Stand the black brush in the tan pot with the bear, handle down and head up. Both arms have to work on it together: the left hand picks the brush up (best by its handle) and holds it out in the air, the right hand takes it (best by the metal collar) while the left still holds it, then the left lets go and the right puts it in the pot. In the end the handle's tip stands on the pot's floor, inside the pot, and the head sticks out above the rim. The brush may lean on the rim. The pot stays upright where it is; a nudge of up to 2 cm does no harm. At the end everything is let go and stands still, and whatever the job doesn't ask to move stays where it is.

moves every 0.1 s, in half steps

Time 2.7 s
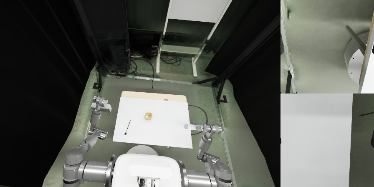C561 R623803324501597526599502490094e632788259 L412802359498600498600502491094e401774306

L527502494500502500460
L551500492503506500460
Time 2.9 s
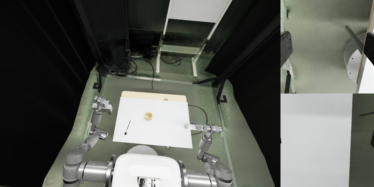C561 R623803324501597526599502490094e632788259 L414802359497600498600502492075e403774306

L587502487501510499463
L614504481501512499479
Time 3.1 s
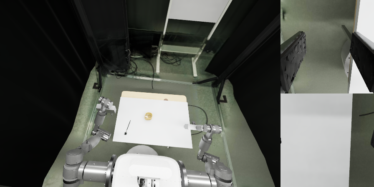C561 R623803324501597526599502490094e632788259 L426803357498600498599502487043e411776305

L622504481501514499493
L622504481501514499500
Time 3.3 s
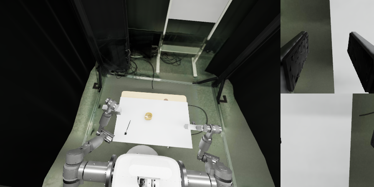C561 R623803324501597526599502490094e632788259 L440804354499600498598501482040e419776304

L622502481504514498500
L621504480503514500500e548494500
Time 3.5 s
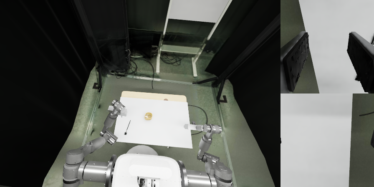C561 R623803324501597526599502490094e632788259 L454804352499600499598501478039e426776303

L614504481501512499500e537488507
L610504483501514499500
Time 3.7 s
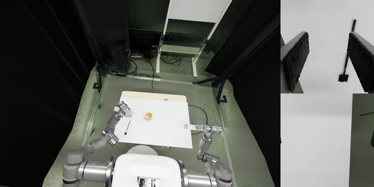C561 R623803324501597526599502490094e632788259 L466806349499600499596500474039e431775303

L577502489501510499500
L544500493
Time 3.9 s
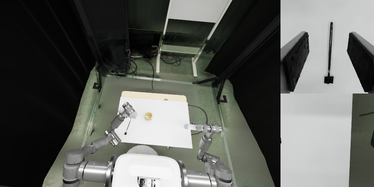C561 R623803324501597526599502490094e632788259 L474806348500600500596500471039e435774303

L517498499e485492516
Le475494518
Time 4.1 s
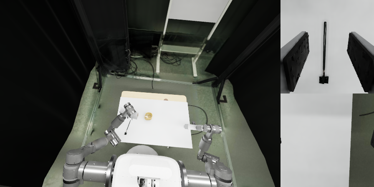C561 R623803324501597526599502490094e632788259 L477806347501600499596499471039e435774303

L493498505
L494498503
